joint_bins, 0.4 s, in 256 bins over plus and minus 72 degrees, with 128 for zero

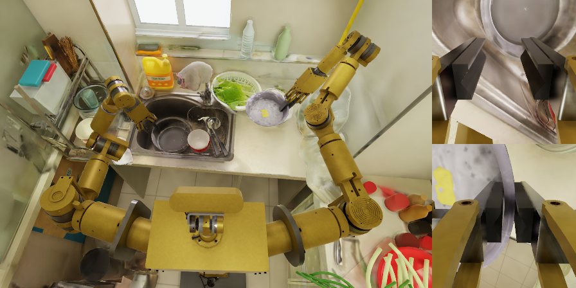R joints -2 87 147 -54 -49 129 -36, 527 -313 449, -7 37 -92, 16 -91 -38, 8. L joints 15 74 -55 -80 -57 127 -96, 502 322 289, 9 -12 -99, 62 -77 16, 33. Camera -154 -27 1359, 47 2 -88, 3 -100 -1

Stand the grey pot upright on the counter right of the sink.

128 128 128 128 128 128 129 0 145 122 130 128 136 113 136 95
